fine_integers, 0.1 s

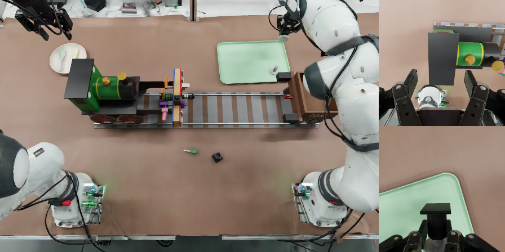R 732 -445 151, -1 5 -100, -23 -97 -4, 28. L 440 454 458, -1 0 -100, 3 -100 0, 70. Camera -92 21 1039, 35 1 -94, 0 -100 -1
73159,-44537,15101,-30768,3597,248,2788,43976,45403,45773,-31381,-521,190,6978

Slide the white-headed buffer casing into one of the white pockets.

71547,-43144,23070,-30733,2994,411,0,43978,45392,45773,-31382,-525,180,7003
